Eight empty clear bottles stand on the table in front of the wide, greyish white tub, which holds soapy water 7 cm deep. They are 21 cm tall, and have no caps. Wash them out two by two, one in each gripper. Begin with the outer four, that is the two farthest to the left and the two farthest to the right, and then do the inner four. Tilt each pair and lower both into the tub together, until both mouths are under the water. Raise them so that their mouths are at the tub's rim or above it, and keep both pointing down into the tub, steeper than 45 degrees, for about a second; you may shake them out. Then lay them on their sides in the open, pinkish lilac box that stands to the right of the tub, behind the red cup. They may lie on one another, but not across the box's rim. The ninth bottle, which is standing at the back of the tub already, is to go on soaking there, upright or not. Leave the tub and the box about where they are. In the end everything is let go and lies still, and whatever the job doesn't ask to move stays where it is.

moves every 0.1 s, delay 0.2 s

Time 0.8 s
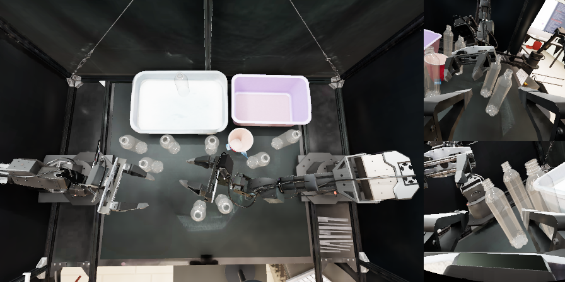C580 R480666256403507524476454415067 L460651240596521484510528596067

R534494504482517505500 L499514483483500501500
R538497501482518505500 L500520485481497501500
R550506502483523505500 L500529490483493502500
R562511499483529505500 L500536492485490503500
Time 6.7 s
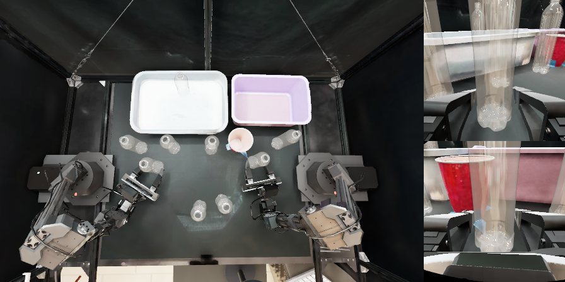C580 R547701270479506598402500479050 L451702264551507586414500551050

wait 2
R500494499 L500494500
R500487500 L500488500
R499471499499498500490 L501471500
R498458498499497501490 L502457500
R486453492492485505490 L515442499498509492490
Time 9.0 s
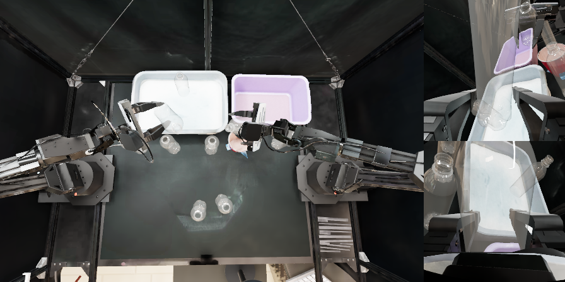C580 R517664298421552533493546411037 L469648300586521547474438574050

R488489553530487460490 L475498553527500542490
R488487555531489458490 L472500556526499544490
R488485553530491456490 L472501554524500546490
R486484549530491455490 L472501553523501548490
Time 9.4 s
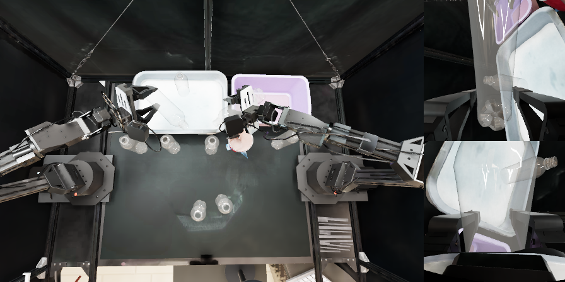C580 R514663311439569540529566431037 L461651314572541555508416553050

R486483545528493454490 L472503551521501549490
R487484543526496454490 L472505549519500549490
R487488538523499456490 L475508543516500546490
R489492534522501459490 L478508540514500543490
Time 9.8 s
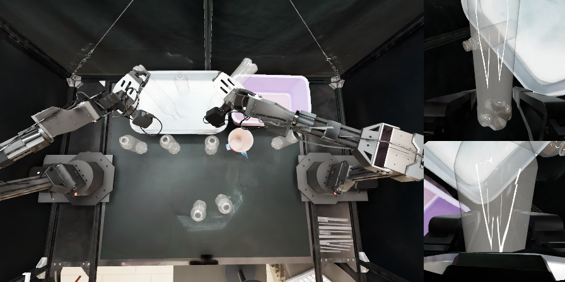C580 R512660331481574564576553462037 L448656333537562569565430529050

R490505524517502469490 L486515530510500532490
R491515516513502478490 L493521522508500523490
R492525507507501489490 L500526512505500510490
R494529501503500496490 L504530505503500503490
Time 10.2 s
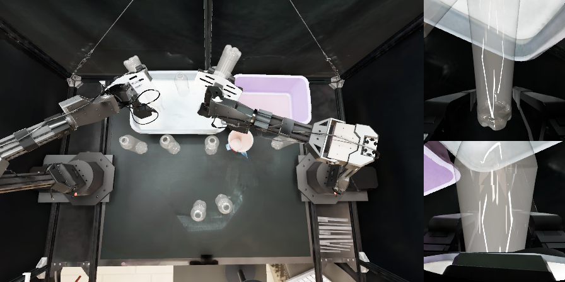C580 R510662342513560579593521469037 L439664344505564577591466522050

R494522498 L505523502
R495518498 L505514501
R495503499 L506498500503501500490
R495491498 L506487499504501501490
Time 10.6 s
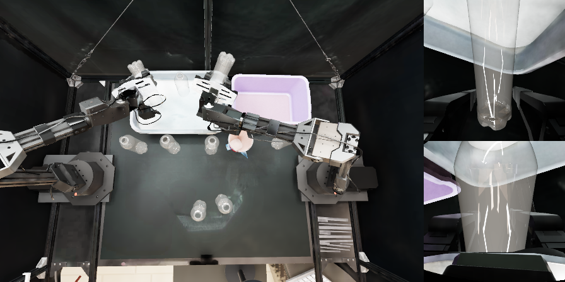C580 R510670343517556581594516469037 L438674346500562578593471523050

R495473497503499499490 L509467496506501502490
R494458496504499499490 L510450494509501503490
R492443495505499500490 L513433493512500502490
R491434494505499501490 L513427492513500502490
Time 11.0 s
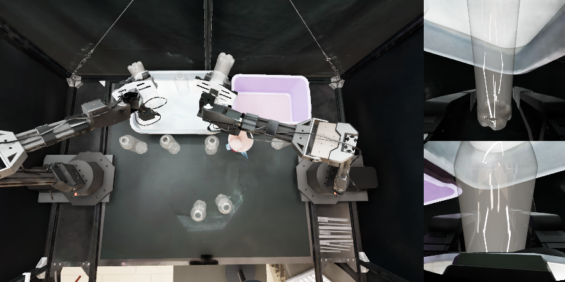C580 R510672343518556581594514469037 L438675345499561579594474522050

R493437495505500502490 L512434492511500501490
R495445495505500502490 L510442494509500500490
R496458496504500502490 L508455496507500499490
R497465496503499502490 L507465497506500499490
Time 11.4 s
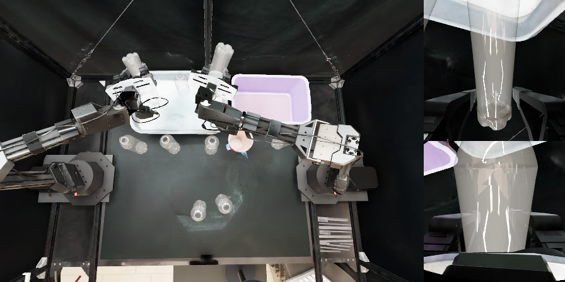C580 R509656342520552583595512470037 L440655342495551586596479518050

R497474497503499502490 L507475499504501498490
R497479497502499503490 L506480500504501498490
R497482497502499503490 L506482501503501497490
R498483497502499503490 L506484500503500497490
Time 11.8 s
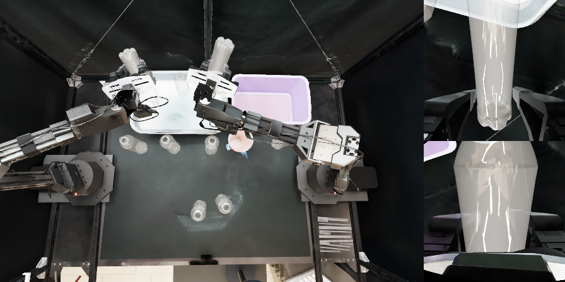C580 R508650342520551584595512470037 L441648341494549587596480518050

R497483497502499503490 L506484500503500497490
R498483497502499503490 L506485500503501497490
R498486497 L504488500502501498490
R499492498 L502492501
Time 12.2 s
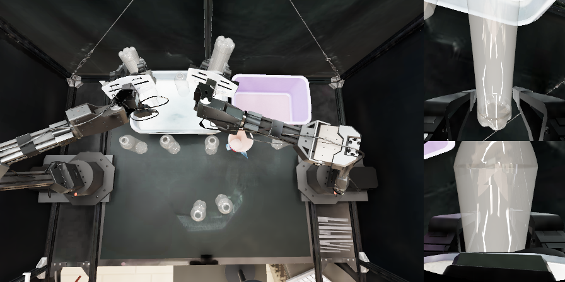C580 R508648342520550584595513470037 L441647341495547588596479517050

R499496500 L501495500
L501498500
hold
hold
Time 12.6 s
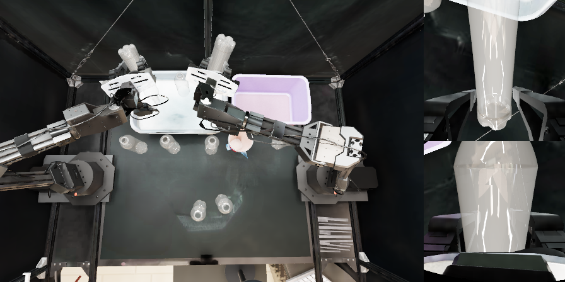C580 R508645341518550585595515471037 L442644341496546589596477516050

hold
R501502498499500503490
R501503496497500507490
R503508490493500517490
R505513485490500524490
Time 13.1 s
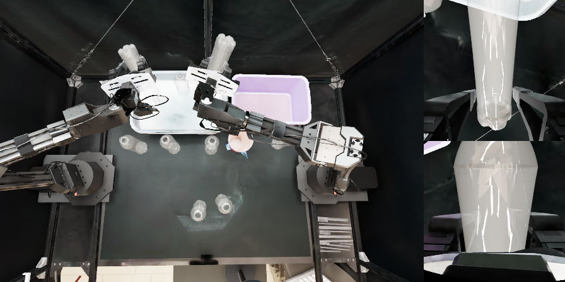C580 R507645341517550585594517471037 L442644341496546589596477516050

R508516478485501535490
R509519473481502541490
R509521469477505545490
R508523466474506545490
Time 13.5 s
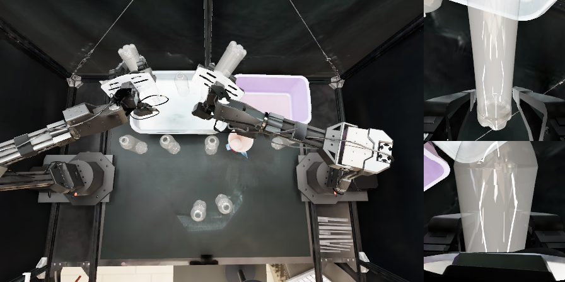C580 R508647334498563578584544467037 L442644341496546589596477516050

R507524464472508544490
R506524462470509543490
R505522461468511542490
R505521460467512541490
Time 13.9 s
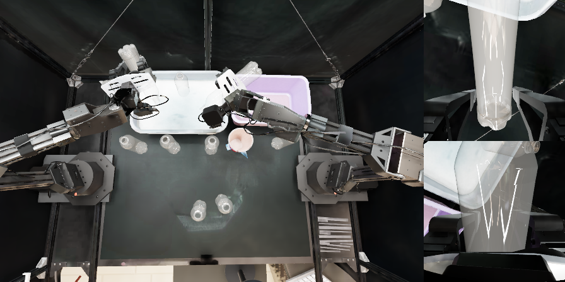C580 R510651322463572558548568445037 L442644341496546589596477516050

R504518459466514540490
R504517458465515539490
R505515459464517539490
R505513460463518538490
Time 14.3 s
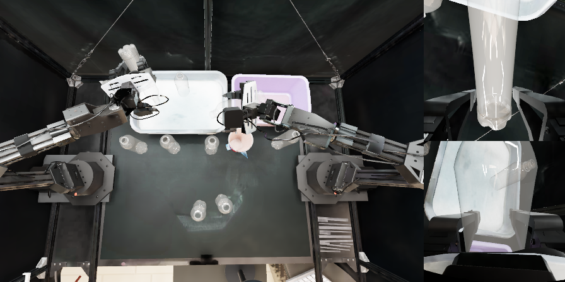C580 R512654308434564539507557418037 L442644341496546589596477516050

R507512460465521536490
R507512461467521533490
R507514475477516521490
R510518478481518517490
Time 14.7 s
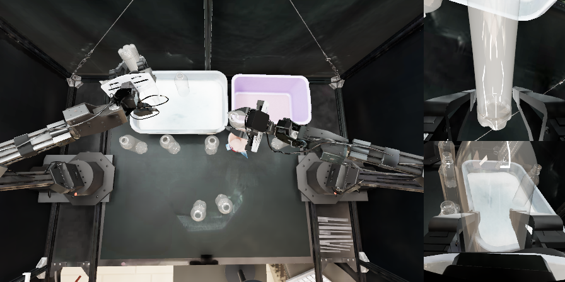C580 R514653293415542532471515405037 L442644341496546589596477516050

R514520478481522518490
R518524474487525516490
R522527477494525511490
R528534483502527504490
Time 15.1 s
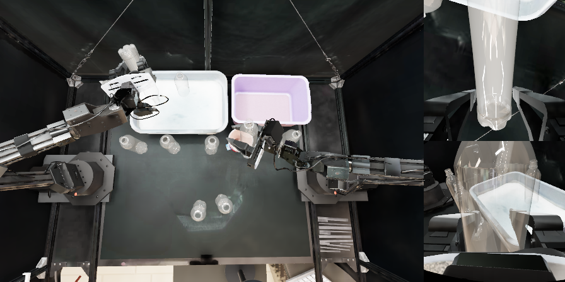C580 R517653284413525543453482414037 L442644341496546589596477516050

R533537485508528499490
R540540485515531494490
R545542484520533491490
R543541485521531491490
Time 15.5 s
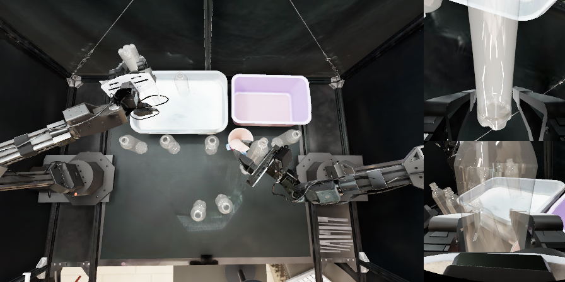C580 R525660276428516567431477431037 L442644341496546589596477516050

R539539487519527492490
R529539493514519493490
R520539497510512495490
R511537501506506496490
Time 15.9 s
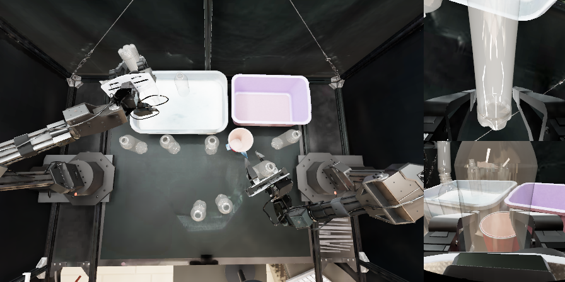C580 R538672270454505589411493455037 L442644341496546589596477516050

R507533503504503496490
R506526504503502497490
R506521504503502497490
R506514504503502497490
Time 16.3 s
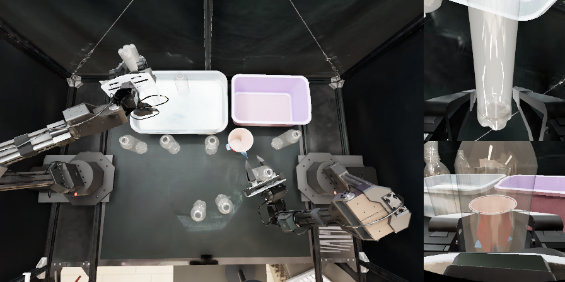C580 R540682268460502592408497460037 L442644341496546589596477516050

R506509505503502497490
R506506505503501497490
R507505505503501497490
R506505505502501498490
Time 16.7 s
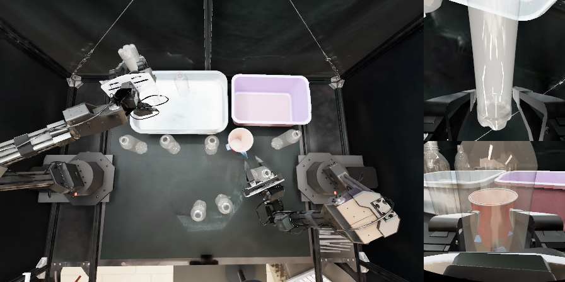C580 R540686268461502592408497461037 L442644341496546589596477516050

R506505505502501498490
R506504505502501498490
R506502504502501498490
R504501503
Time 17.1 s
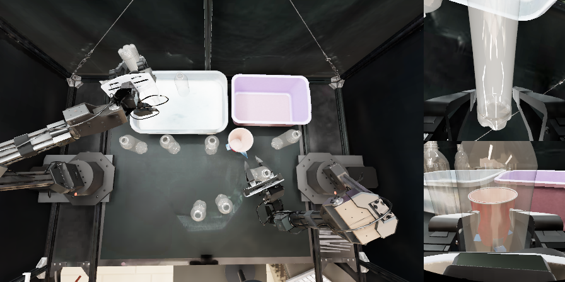C580 R540687268461501592408498461037 L442644341496546589596477516050

R502500501
hold
hold
hold
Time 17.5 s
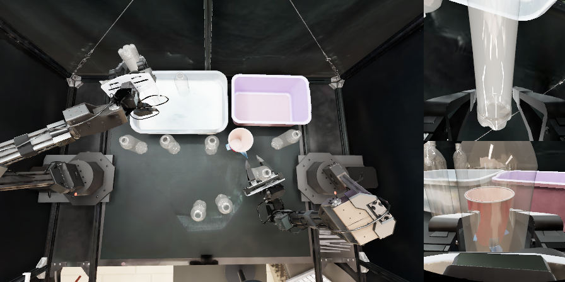C580 R541687269461501592408499461037 L442644341496546589596477516050

R500501500500501500531
R500503500500500500531
R500503500500500499522
R499502500500500500505
hold
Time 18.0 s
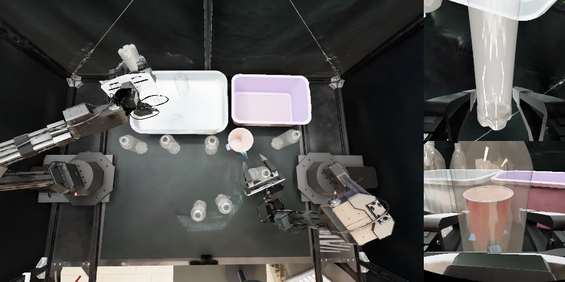C580 R541687269461501592408500461062 L442644341496546589596477516050

hold
R500503497
R501505495
R504512489498500500500
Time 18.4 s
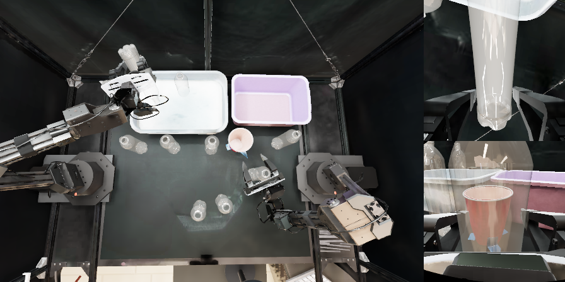C580 R542688269462500592408500462066 L442644341496546589596477516050

R505518482
R505524476496499499500
R506525474496499499500
R506523477496499499500
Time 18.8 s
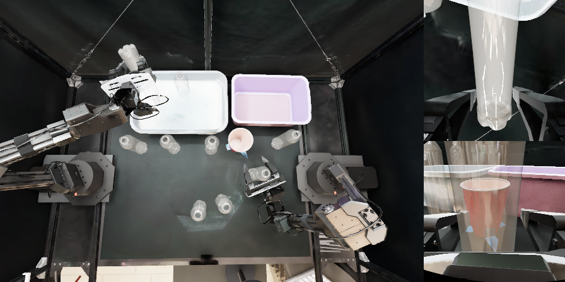C580 R544692267463502593407501463066 L442644341496546589596477516050

R505519480
R503514485
R502510489
R500506493
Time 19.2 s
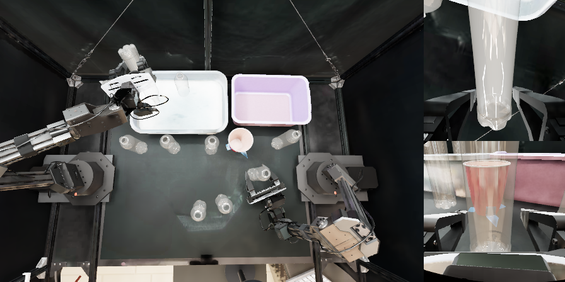C580 R546699260462505592408501462066 L442644341496546589596477516050

R499503495
R498501496
R498501496
R499500496
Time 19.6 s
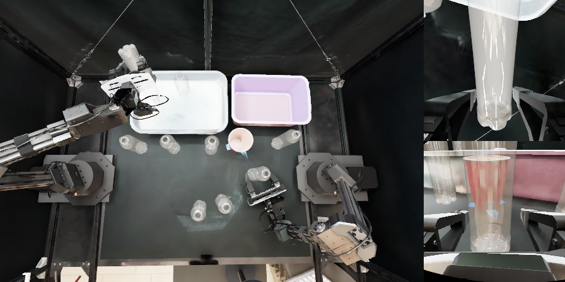C580 R547701259462505592407501462066 L442644341496546589596477516050

R498501496
R499500497
R499500498
hold
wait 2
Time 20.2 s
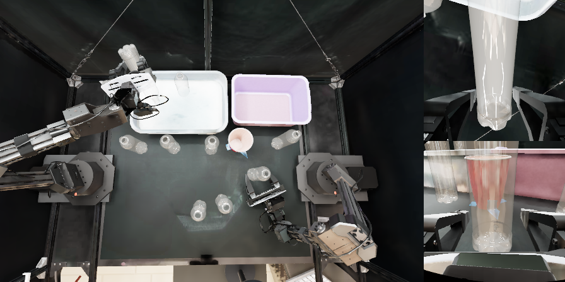C580 R546701258462505592408501462066 L442644341496546589596477516050

hold
R500500500500500500460
R500500500500500500460
R500500500499500500471
R500500500500500500476
R500499500500500500476
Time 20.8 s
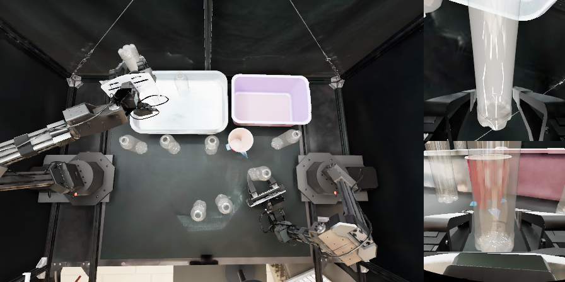C580 R546701258462505592408500462050 L442644341496546589596477516050

R500499500500500500476
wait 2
R500493500
R500487500
R500471501
R499459502500499499490
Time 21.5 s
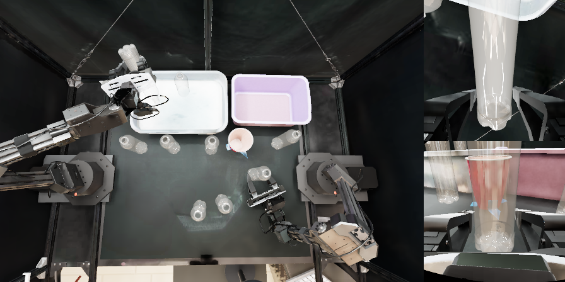C580 R546700258462506592408499462050 L442644341496546589596477516050

R486449509498489500490
R473445515496479501490
R464448524496473499490
R460452529497470498490
